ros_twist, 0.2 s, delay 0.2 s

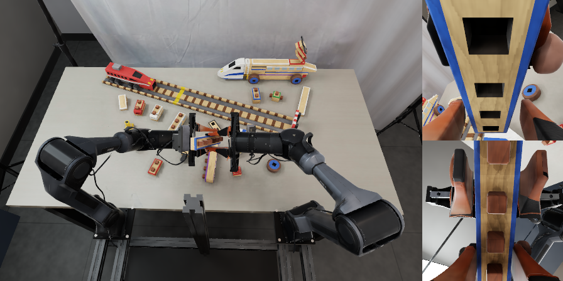R 174 -25 268, 17 95 -26, -82 -1 -58, 31. L 213 -34 209, 11 -98 -17, -81 1 -58, 49. Camera -192 -49 903, 50 3 -86, 3 -100 -2

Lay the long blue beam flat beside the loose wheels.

right_twist: {linear: {x: 0.002, y: 0.001, z: -0.002}, angular: {x: 0.00, y: 0.00, z: 0.00}}
right_gripper: {position: 0.017}
left_twist: {linear: {x: -0.008, y: 0.098, z: 0.015}, angular: {x: 0.06, y: -0.02, z: 0.06}}
left_gripper: {position: 0.052}
